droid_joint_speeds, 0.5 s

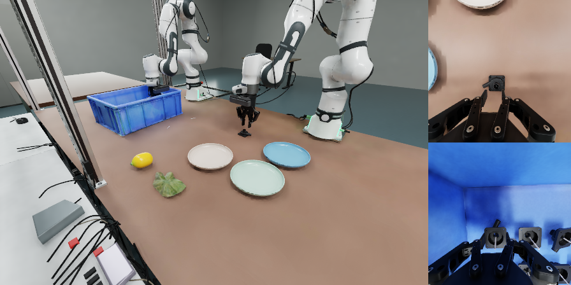R joints 38 9 -27 -154 14 160 -96, 400 -468 36, -1 1 -100, 100 7 -1, 54. L joints -41 6 -11 -152 3 157 -53, 260 194 59, 0 0 -100, -5 -100 0, 40. Camera 1082 696 479, -64 -59 -49, -67 74 0

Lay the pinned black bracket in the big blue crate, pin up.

[0.00, 0.00, 0.00, 0.00, -0.01, 0.00, 0.00, 0.85, -0.01, 0.00, 0.01, 0.00, 0.00, 0.00, 0.00, 0.55]
